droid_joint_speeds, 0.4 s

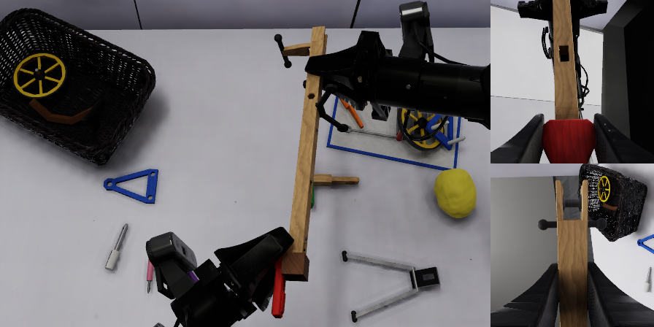R joints 9 105 -85 77 63 -7, 425 -72 311, 34 89 -31, -11 -29 -95, 18. L joints -73 74 -25 -24 -57 -81, 200 -21 323, 60 -78 18, 5 26 97, 35. Camera 28 14 931, 40 0 -92, 1 -100 0

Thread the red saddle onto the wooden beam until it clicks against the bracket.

[0.00, 0.00, 0.00, 0.00, 0.01, 0.00, 1.00, -0.01, 0.00, 0.00, -0.01, 0.00, 0.01, 1.00]
